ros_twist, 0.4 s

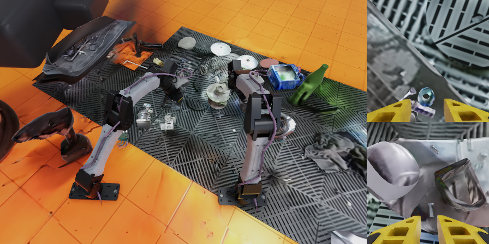R 486 -376 105, 33 -60 -72, -90 -43 -6, 14. L 506 -11 46, 28 -38 -88, -80 -61 1, 29. Camera -173 -49 848, 54 0 -84, 3 -100 2

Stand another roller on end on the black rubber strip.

right_twist: {linear: {x: 0.000, y: 0.000, z: 0.000}, angular: {x: 0.00, y: 0.00, z: 0.00}}
right_gripper: {position: 0.014}
left_twist: {linear: {x: 0.001, y: -0.003, z: -0.035}, angular: {x: 0.09, y: -0.08, z: 0.09}}
left_gripper: {position: 0.028}
